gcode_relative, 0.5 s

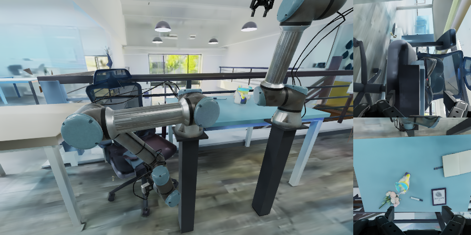R 350 -262 664, 29 -3 -96, 2 100 -3, 87. L 91 565 -270, 89 45 -11, 10 4 99, 88. Camera -661 506 350, 92 -18 -34, -19 -98 0

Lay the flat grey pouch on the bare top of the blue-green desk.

T1 G91 G1 X0.0 Y0.0 Z0.0 A0.0 B0.0 C0.0 S87.6
T2 G91 G1 X1.1 Y1.1 Z-4.2 A0.9 B-2.2 C0.2 S87.6
